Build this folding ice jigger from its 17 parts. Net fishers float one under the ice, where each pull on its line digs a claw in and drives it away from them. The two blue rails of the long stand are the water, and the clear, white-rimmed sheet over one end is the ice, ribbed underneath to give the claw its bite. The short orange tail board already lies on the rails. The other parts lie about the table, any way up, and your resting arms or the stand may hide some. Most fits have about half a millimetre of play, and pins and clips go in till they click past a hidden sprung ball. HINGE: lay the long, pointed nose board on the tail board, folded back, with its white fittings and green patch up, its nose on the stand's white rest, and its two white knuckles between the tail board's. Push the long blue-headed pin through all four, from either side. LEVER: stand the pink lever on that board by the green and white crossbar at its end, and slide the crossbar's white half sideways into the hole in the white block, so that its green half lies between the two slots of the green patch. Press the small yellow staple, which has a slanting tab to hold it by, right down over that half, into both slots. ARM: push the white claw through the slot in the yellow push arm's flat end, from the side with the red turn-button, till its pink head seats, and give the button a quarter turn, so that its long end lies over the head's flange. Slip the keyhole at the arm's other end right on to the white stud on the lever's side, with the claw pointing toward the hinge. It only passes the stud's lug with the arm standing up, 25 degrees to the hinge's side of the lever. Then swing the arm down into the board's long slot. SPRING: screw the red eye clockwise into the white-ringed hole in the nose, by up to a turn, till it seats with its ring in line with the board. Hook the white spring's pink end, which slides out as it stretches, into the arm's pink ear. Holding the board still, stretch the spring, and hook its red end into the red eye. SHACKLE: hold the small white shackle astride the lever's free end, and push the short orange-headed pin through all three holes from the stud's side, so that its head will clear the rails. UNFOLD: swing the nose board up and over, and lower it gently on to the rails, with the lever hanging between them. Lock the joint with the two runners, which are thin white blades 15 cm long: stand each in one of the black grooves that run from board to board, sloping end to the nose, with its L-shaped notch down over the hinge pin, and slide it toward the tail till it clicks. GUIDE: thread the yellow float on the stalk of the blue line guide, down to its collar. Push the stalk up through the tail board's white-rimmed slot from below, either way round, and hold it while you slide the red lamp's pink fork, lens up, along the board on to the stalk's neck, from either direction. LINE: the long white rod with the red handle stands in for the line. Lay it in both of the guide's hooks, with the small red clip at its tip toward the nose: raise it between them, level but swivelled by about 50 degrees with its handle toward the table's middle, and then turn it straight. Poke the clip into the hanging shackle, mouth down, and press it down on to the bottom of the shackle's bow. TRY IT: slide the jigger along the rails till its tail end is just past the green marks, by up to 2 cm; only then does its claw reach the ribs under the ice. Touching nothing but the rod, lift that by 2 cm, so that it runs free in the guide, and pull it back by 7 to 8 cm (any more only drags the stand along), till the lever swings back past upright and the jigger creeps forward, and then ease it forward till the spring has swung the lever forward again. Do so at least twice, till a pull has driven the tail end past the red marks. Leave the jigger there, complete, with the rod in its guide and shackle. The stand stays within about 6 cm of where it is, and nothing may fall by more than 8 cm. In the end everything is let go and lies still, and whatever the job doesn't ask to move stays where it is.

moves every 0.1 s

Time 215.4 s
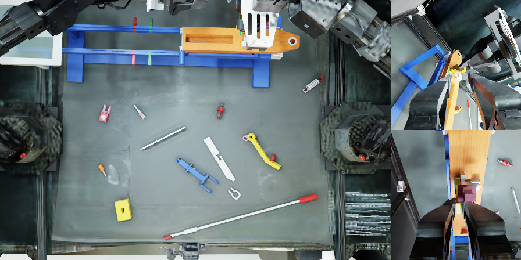C588 R527655310497600501497501400005 L507647319598519500516417447022

R499497501
R499499501501500501497
R500501501
R500502501501500502497
R500505500
R500506500
R500508501500500501497
R500509501
